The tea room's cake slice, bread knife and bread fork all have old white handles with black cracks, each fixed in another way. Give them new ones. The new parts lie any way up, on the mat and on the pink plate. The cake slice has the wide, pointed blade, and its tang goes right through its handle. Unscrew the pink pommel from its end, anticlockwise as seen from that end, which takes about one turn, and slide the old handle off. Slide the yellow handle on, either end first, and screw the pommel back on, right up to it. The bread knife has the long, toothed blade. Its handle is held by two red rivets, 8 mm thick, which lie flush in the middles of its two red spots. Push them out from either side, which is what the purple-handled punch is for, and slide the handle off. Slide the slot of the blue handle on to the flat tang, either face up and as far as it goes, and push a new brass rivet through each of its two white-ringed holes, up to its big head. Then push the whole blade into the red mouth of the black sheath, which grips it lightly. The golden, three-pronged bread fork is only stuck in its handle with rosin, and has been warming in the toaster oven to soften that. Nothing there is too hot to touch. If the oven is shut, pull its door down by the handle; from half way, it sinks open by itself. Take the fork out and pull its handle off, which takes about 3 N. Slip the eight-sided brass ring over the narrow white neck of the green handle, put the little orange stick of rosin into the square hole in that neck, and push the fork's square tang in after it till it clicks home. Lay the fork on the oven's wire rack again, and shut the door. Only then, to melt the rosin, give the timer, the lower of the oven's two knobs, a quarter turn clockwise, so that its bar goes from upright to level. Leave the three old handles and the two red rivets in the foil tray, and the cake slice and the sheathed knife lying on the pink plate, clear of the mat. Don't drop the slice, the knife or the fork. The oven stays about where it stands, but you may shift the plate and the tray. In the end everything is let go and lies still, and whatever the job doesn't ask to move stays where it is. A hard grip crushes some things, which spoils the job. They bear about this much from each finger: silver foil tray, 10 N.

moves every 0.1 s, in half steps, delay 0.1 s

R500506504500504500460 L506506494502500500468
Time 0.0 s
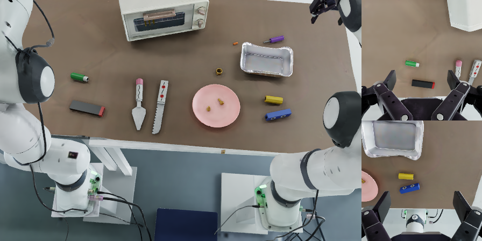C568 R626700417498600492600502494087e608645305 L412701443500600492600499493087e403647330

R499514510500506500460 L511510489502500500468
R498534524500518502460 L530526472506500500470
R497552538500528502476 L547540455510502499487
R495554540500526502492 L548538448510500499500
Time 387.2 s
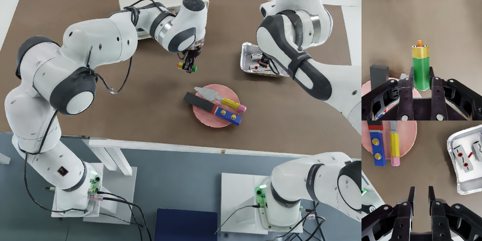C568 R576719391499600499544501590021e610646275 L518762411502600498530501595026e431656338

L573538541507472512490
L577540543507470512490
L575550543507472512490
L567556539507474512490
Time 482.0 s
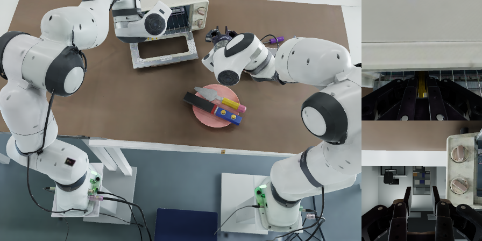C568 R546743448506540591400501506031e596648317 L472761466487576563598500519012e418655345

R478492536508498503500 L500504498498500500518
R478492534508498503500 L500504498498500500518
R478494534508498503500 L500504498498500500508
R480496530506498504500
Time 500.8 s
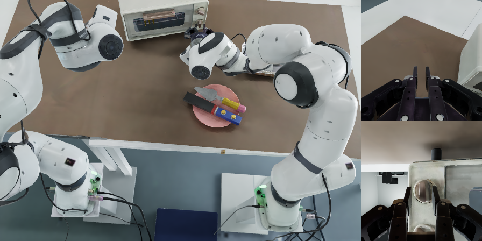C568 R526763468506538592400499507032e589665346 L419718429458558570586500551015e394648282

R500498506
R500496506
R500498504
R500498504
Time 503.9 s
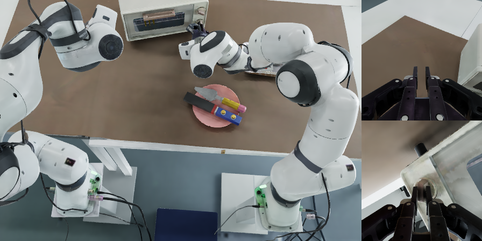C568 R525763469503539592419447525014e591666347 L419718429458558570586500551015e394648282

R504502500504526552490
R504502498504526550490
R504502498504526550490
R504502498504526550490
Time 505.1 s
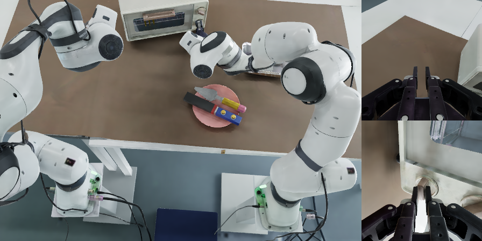C568 R526763469502539592484409539013e594666349 L419718429458558570586500552015e394648282

R502500502502506506490
R502500502502506502490
hold
hold
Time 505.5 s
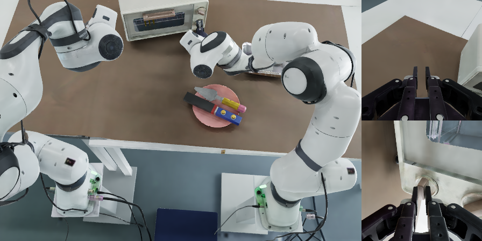C568 R526763469503539592487409539013e594666349 L419718429458558570586500552015e394648282

hold
R502500500502504502519
R502500500502504502519
R504500496502502502519
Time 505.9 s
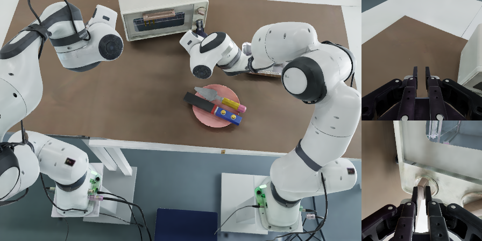C568 R526763469503539592488409539021e594667349 L419718429458558570586500552015e394648282

R503500490502502500510
R503500480
R504500472
R509494457
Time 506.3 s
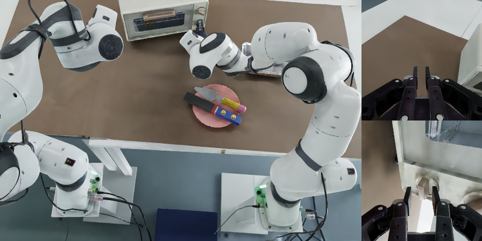C568 R526763469504538592489408539031e594667349 L419718429458558570586500552015e394648282

R514488445
R519466434
R525442426
R530414420
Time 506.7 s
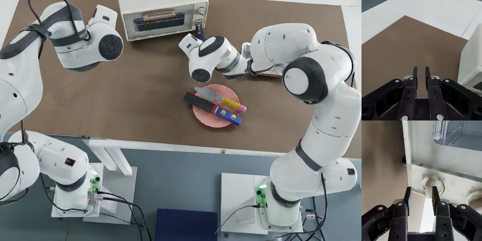C568 R525763464503539592490409539031e594664347 L419718429458558570586500552015e394648282

R536396413
R538392413
R538396415
R539420427498502494500
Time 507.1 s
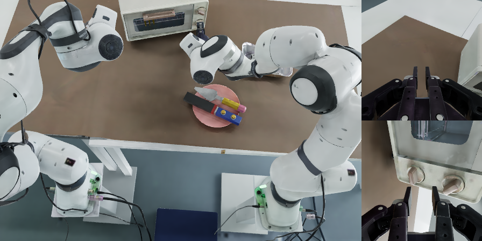C568 R526750457502537593491408537031e595657337 L419718429458558570586500552015e394648282

R536444439497502492500
R533468454497502492500
R527486464495502492500
R524496470495502492500
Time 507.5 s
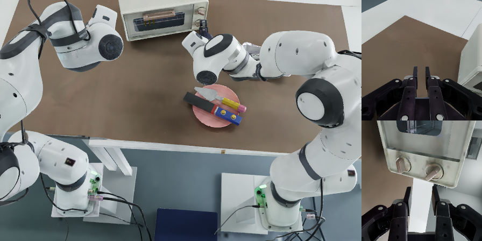C568 R527743453502536593491407536031e595652329 L419718429458558570586500552015e394648282

R522496472495502492500
R520494472495502492500
R518494473496500494500
R516490477
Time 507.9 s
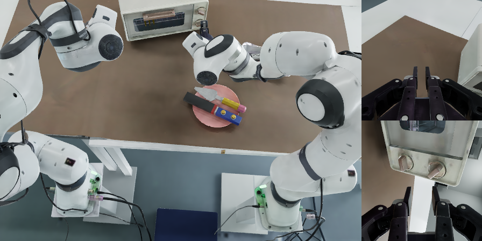C568 R528744452503538592490408538031e595652327 L419718429458558570586500552015e394648282

R515486483
R511488489
R504492494
hold
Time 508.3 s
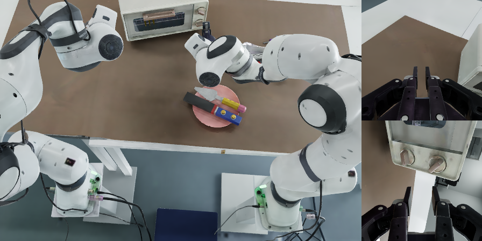C568 R530742449504538592488408538031e595650324 L419718429458558570586500552015e394648282

R496504502
R496506506
R496506506
R496506506
R496506506
R496506506
R496506506
R496506506
R494506506
R494504506
R494504506
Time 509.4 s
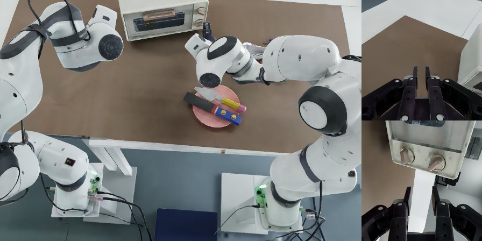C568 R531743449504538592488409538031e595650323 L419718429458558570586500552015e394648282

R494500506
R496500504
R498498502
hold
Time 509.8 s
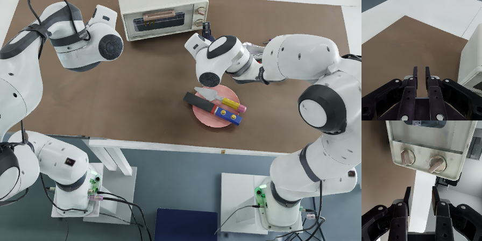C568 R530743449504539592489409539031e595650324 L419718429458558570586500552015e394648282

hold
hold
hold
hold
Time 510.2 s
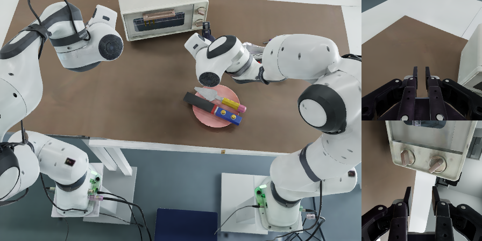C568 R530743449504539592489409539031e595650324 L419718429458558570586500552015e394648282

done
